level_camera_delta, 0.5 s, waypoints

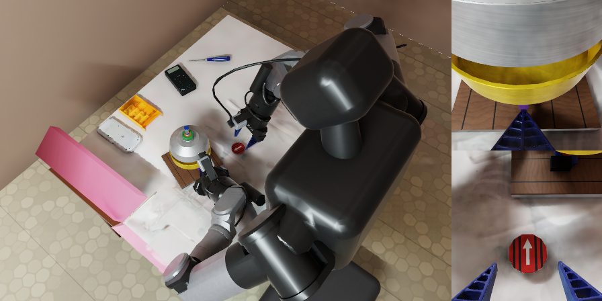R 49 1099 679, -41 86 -29, -57 1 82, 65. L -90 1117 569, -46 53 71, 84 -1 55, 0. Camera 1153, -1 86 50, 100 1 0

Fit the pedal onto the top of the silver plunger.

R491534494501500501501 L500500500500500500500
